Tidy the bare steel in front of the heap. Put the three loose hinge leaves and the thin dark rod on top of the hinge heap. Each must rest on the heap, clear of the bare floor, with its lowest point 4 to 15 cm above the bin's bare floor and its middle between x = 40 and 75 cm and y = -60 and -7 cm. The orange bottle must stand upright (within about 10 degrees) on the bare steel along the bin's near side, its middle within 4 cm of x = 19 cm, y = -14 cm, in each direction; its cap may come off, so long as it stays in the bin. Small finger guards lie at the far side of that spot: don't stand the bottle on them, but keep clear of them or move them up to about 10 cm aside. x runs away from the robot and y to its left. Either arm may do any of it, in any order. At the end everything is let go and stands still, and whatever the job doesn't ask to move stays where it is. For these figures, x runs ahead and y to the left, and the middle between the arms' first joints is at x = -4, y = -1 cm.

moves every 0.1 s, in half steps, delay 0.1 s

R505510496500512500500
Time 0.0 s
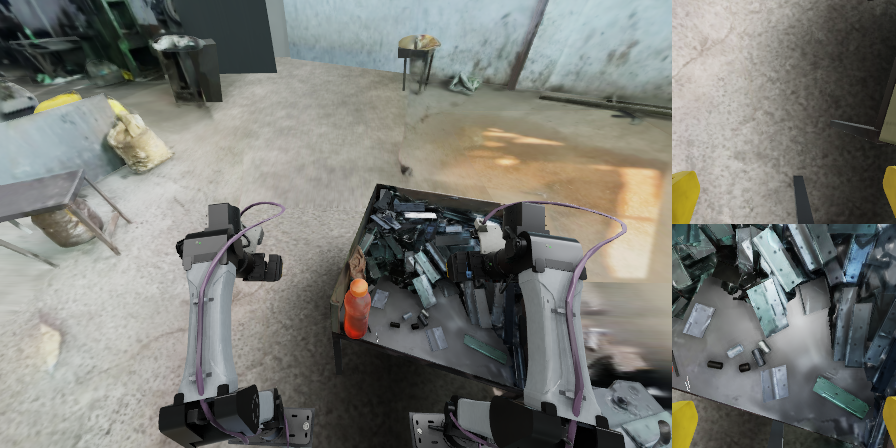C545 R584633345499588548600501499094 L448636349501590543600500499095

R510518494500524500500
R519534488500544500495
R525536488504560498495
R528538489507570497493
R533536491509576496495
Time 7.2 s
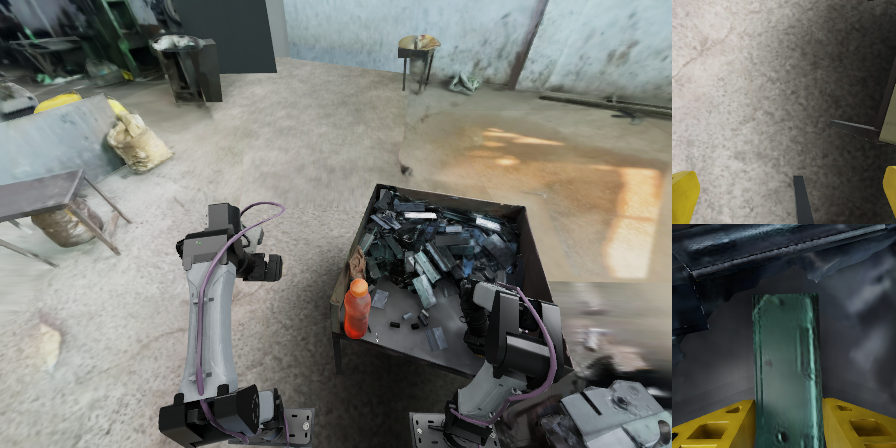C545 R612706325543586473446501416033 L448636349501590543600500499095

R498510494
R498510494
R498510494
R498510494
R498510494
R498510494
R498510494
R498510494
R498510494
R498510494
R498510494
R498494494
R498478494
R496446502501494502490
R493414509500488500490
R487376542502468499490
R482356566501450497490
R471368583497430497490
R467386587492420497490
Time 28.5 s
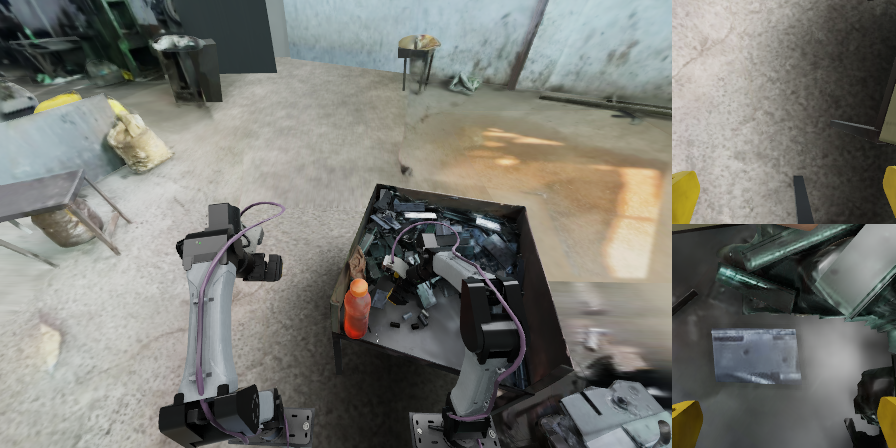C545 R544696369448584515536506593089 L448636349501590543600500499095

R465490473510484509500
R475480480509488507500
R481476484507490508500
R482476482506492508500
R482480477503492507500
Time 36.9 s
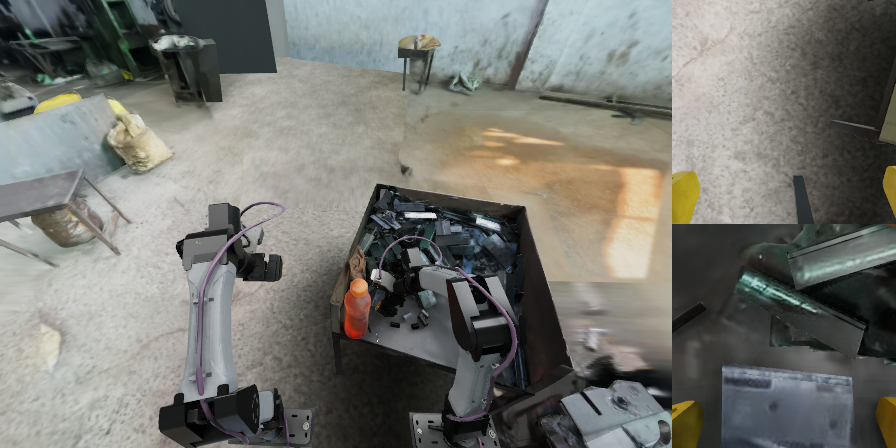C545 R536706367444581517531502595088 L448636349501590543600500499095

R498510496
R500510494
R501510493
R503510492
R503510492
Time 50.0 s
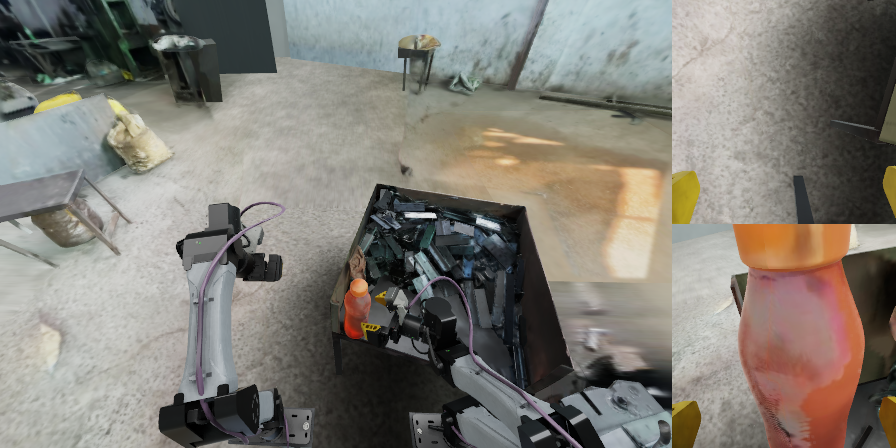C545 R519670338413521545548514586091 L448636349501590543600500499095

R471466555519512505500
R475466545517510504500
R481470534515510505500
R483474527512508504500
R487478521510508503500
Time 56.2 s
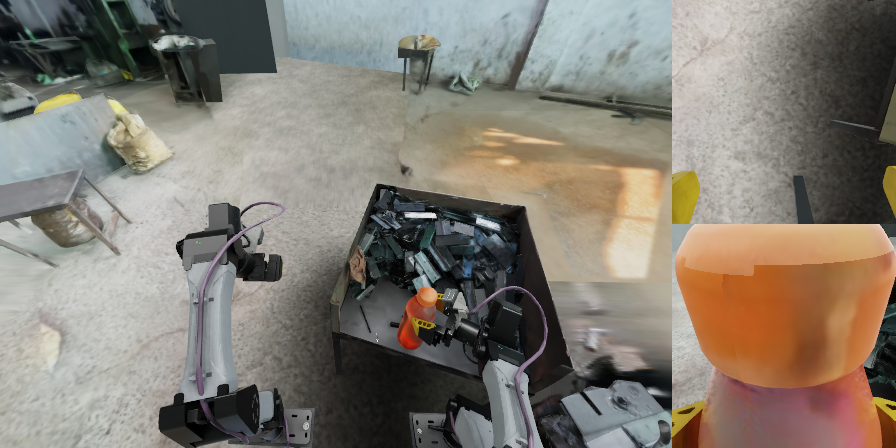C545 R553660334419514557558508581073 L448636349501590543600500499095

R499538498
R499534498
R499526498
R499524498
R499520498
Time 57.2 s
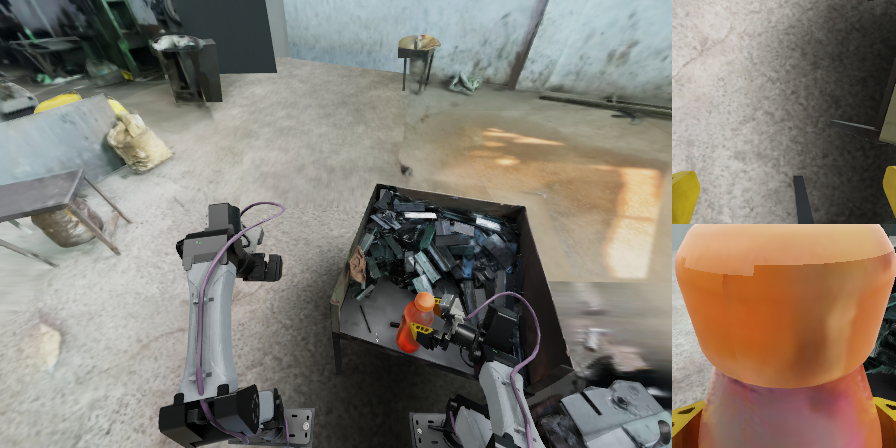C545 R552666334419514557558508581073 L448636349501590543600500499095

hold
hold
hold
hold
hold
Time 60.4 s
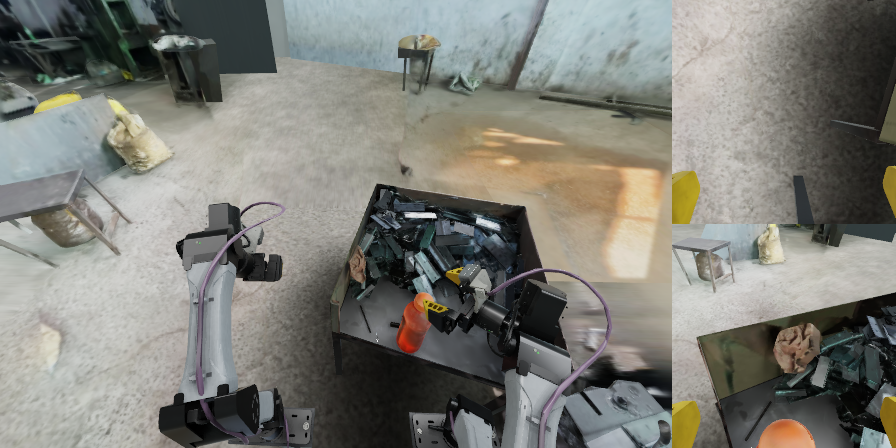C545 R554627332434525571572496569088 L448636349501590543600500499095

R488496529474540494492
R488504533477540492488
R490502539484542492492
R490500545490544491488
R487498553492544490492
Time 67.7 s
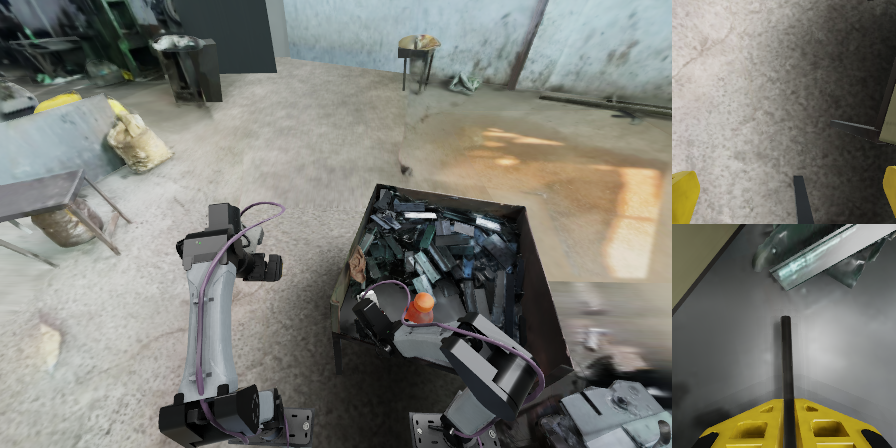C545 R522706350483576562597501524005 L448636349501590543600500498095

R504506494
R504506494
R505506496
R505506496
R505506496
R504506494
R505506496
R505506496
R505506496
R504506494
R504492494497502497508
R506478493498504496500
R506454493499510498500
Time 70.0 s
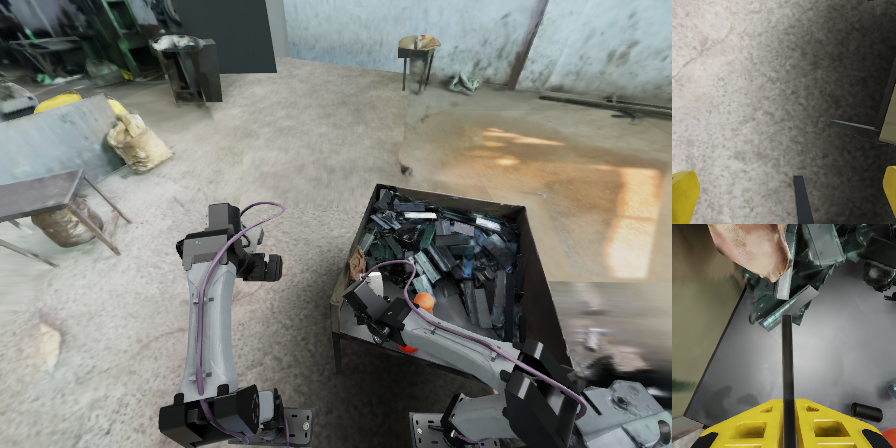C545 R525672350501575566600498501006 L448636349501590543600500499095

R586432631520540502500
R581458640518532501500
R570458644520526502500
R559444655525522507500
R553434662530522509500
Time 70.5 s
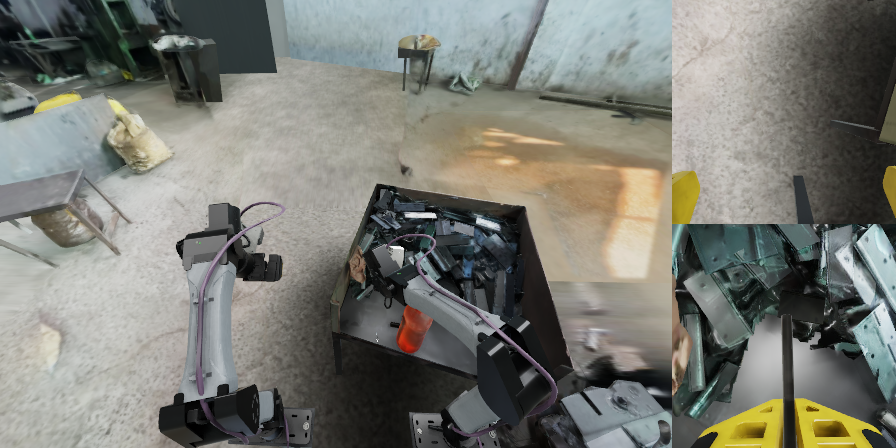C545 R545674372522576561597492475006 L448636349501590543600500499095

R556432663530522509500
R560436661529524508500
R563438660530524505500
R566440657530524505500
R563442643532522504500
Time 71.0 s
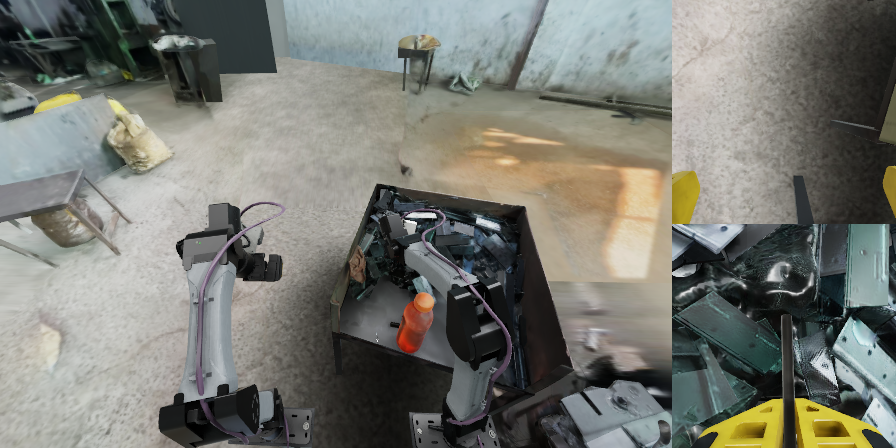C545 R558674400531574560591495459006 L448636349501590543600500499095

R561442628532520504500
R551450609529516503500
R543456599529514501500
R531470580522510502500
R521480567520508501500
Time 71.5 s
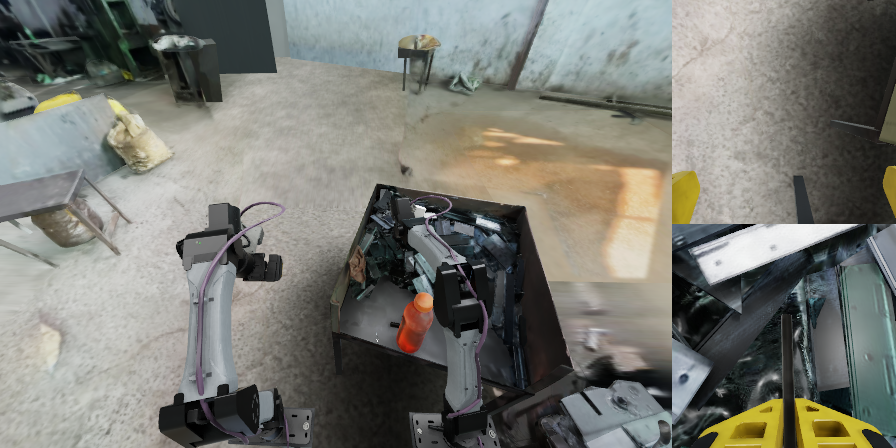C545 R568677419536571561587499450006 L448636349501590543600500498095

R512484551517506499500
R508482540514504498500
R504474537517504499500
R505480533514504498500
R504482531513504499500
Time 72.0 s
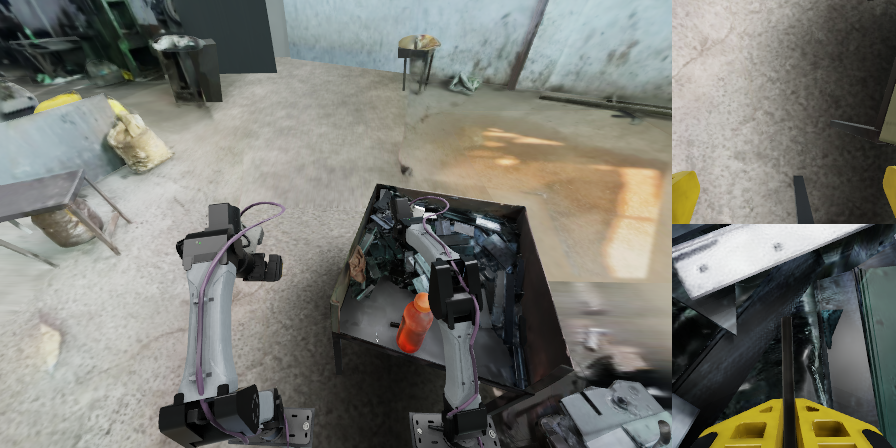C545 R569682422537572559586498449006 L448636349501590543600500498095

R506484530513504499500
R505482528513504499500
R504482524513502499500
R504482524513502499500
R504482524513502499500
R504482524513502499500
R503482523513502499500
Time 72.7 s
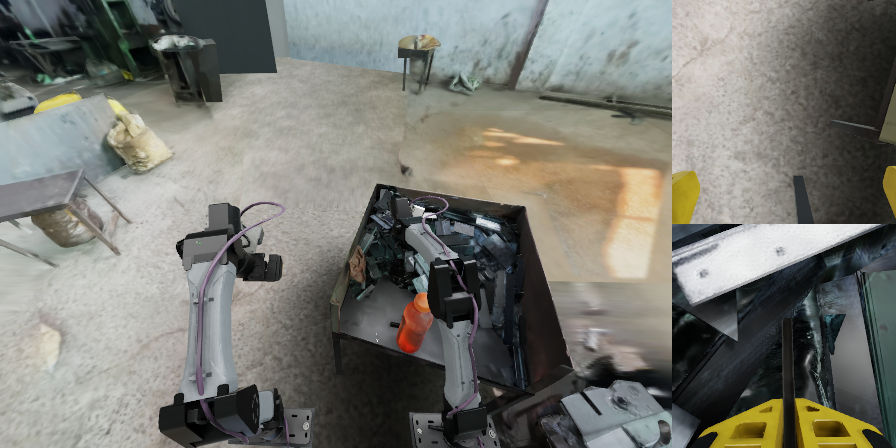C545 R569682423538571560586497449006 L448636349501590543600500498095

R501484519511502500500
R502484514509500501500
R500484511507500501500
R500486506
R499486503
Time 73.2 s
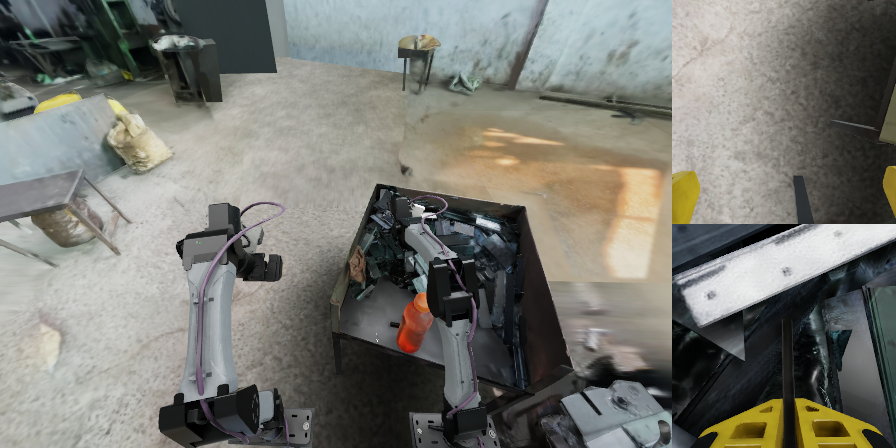C545 R569682425538569562586499448006 L448636349501590543600500498095

R501486502
R500488500
R500488500
R500488500
R500488500
R500488500
R500488500
R500488500
R500490500
R500490500
R500490500
R500490500
R500490500
R500490500500500500514
R500490500500500500513
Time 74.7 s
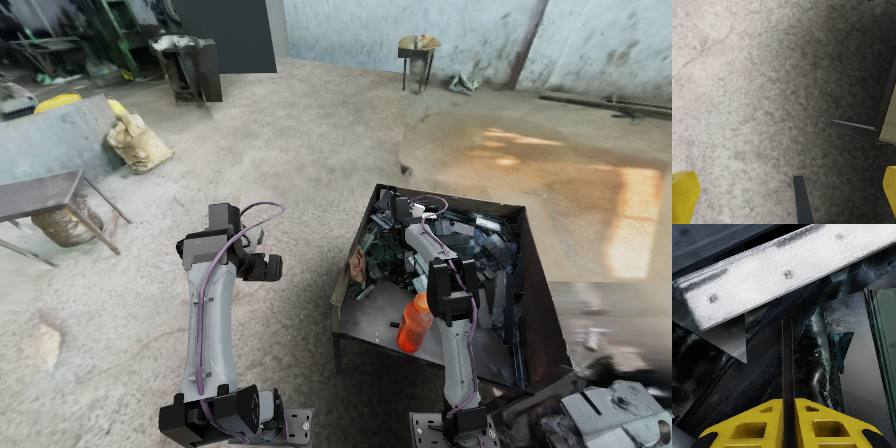C545 R569681425538569562586500448010 L448636349501590543600500498095

R499492498500500500509
R494496502
R496500500
hold
R494488492
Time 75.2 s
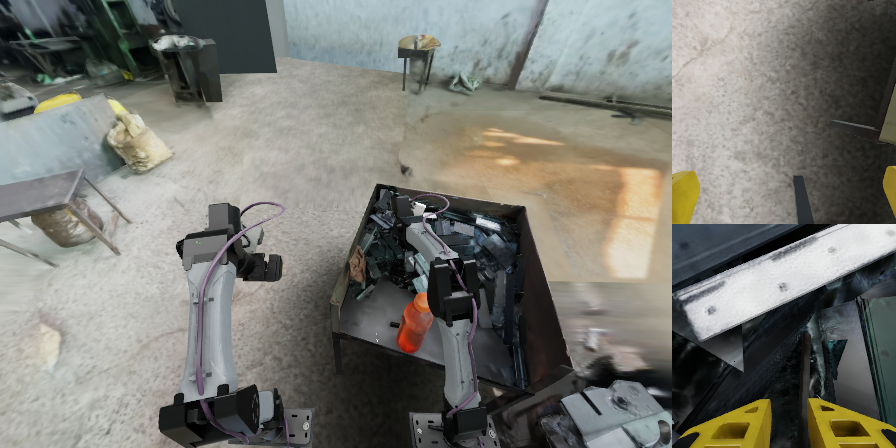C545 R570680426538568562585499448018 L448636349501590543600500498095

R492476486
R486454471
R479440459
R465428441496502500527
R459424426493502499527
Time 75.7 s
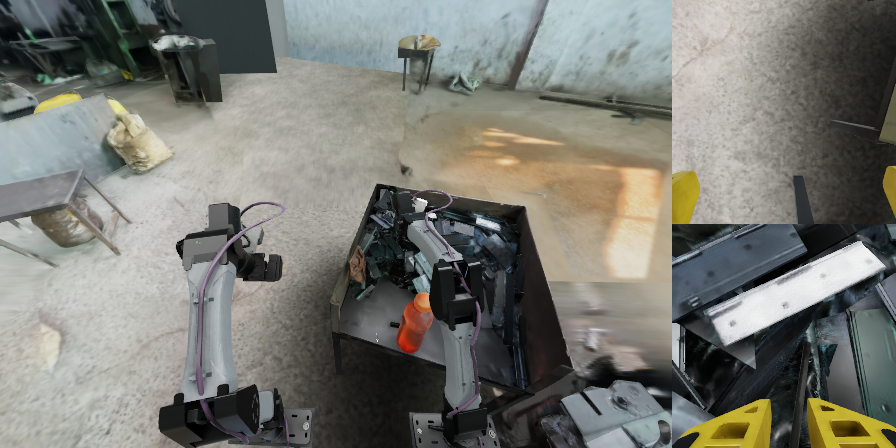C545 R568669423536567565586503449030 L448636349501590543600500498095

R466442427492504497530
R475458434490504496516
R494490453489506494509
R504516468486506493500
R509526479488506492500
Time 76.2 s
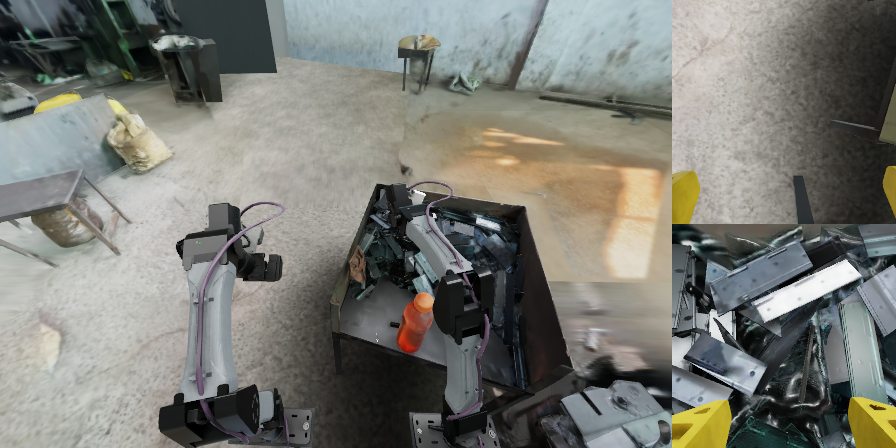C545 R561657414535566566587505450060 L448636349501590543600500498095

R508526484489506494500
R507524486491506493500
R507524486491506493500
R504522490491504495500
R501520493492502497500
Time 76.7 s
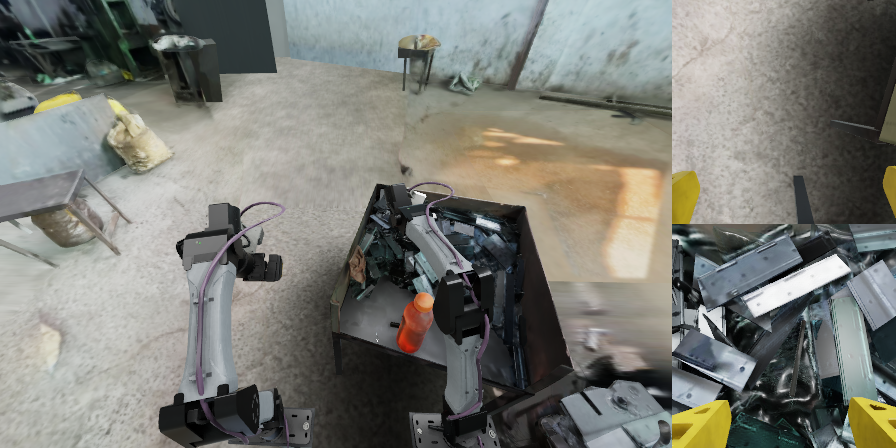C545 R562657413537567564585502448060 L448636349501590543600500498095

R500518496495500498500
R500516500
R500514500
R499510503
R499508503
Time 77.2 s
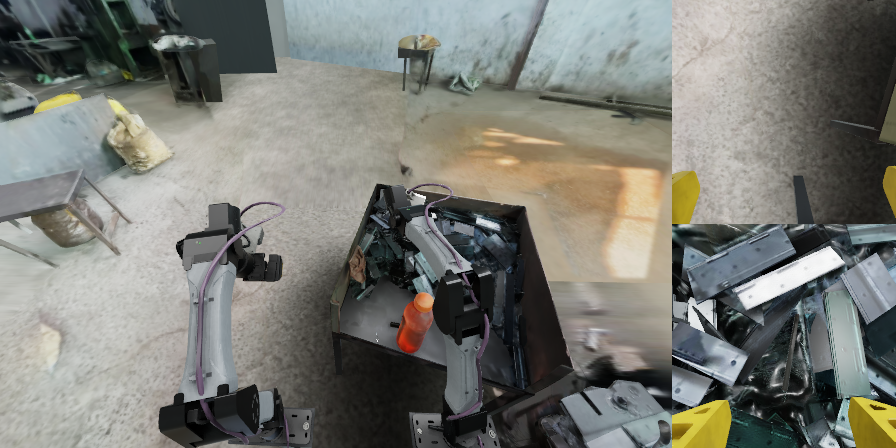C545 R562659412538568562585500448060 L448636349501590543600500498095

R498506505
R498504505
R498502505
R498502505
R498502505
R499502503
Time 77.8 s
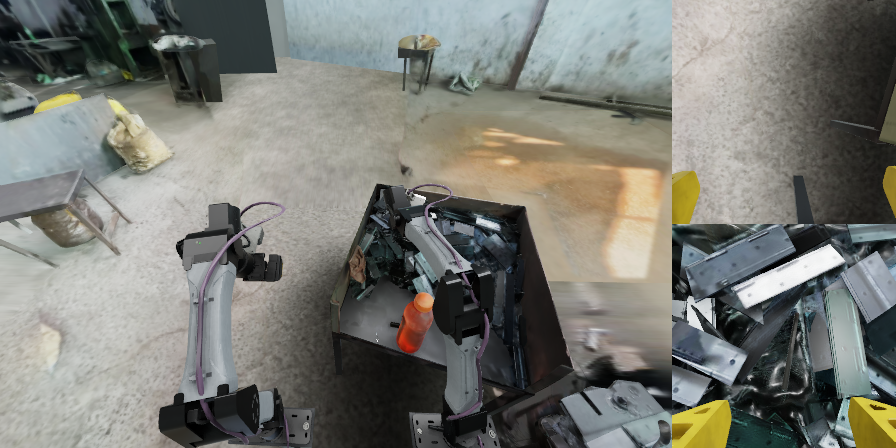C545 R562659412538568562585500448060 L448636349501590543600500498095

R499504503
hold
hold
hold
hold
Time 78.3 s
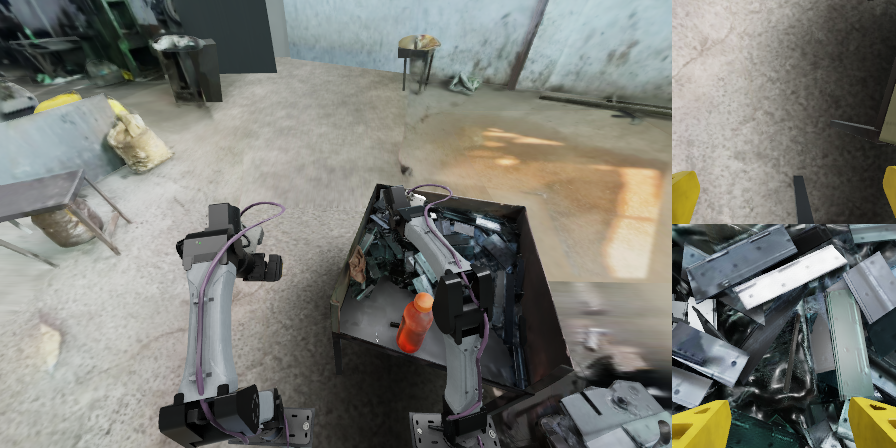C545 R562660412538568563585500448060 L448636349501590543600500498095

hold
hold
hold
hold
hold
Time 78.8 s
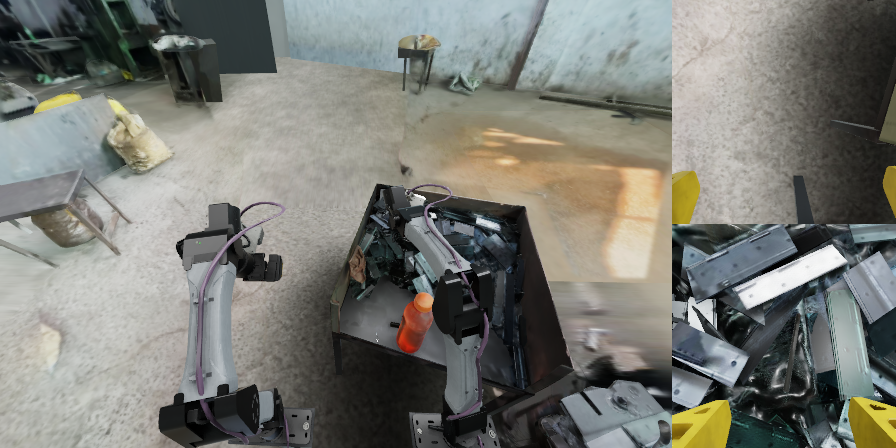C545 R562660412538568563585500448060 L448636349501590543600500498095

hold
hold
hold
hold
hold
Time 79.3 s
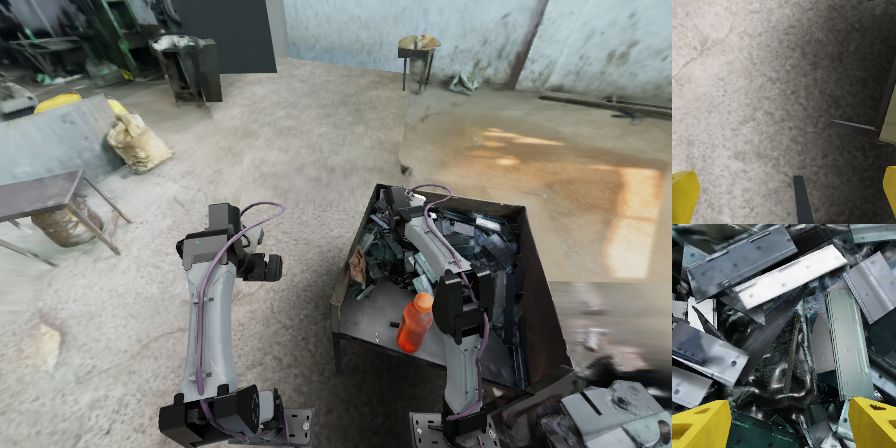C545 R562660412538568563585500448060 L448636349501590543600500498095

done
